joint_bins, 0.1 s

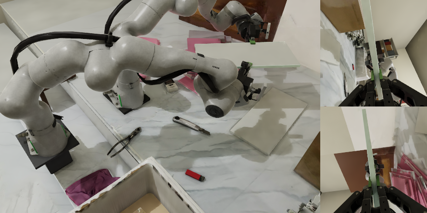R joints 47 55 8 -65 106 125 -35, 421 587 291, -26 97 0, 0 0 -100, 12. L joints 89 54 -10 -69 -63 62 37, 326 751 292, 71 -71 4, -3 2 100, 12. Camera 879 -331 970, -54 47 -70, 66 75 0

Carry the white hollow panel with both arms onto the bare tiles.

126 130 128 130 127 127 129 1 126 127 128 125 128 131 129 0
